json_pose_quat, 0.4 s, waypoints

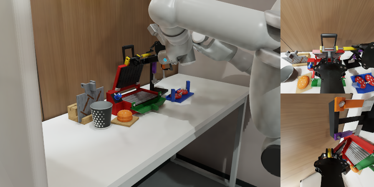R 652 -80 229, 88 25 -39, -41 -1 -91, 15. L 627 33 212, 96 -1 -29, -1 -100 1, 12. Camera -152 909 467, 62 -71 -32, -75 -66 0
{"right": {"position": [0.652, -0.080, 0.229], "rotation": [0.456, -0.640, 0.536, -0.308], "gripper": 0.015}, "left": {"position": [0.627, 0.033, 0.212], "rotation": [0.004, 0.803, 0.000, 0.596], "gripper": 0.012}}

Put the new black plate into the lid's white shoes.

{"right": {"position": [0.652, -0.067, 0.228], "rotation": [0.455, -0.642, 0.536, -0.307], "gripper": 0.000}, "left": {"position": [0.627, 0.034, 0.210], "rotation": [0.003, 0.804, 0.001, 0.594], "gripper": 0.000}}
